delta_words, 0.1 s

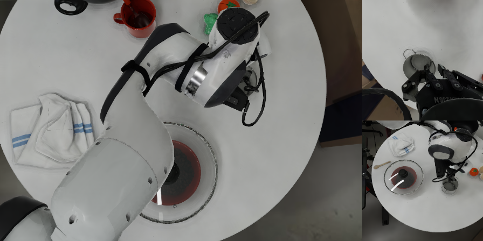R 114 924 228, 4 100 -1, -92 4 39, 32. Camera 979, 1 99 12, 100 -1 0

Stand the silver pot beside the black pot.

R left 2 up 1 near 1 tipaway 0 close 32
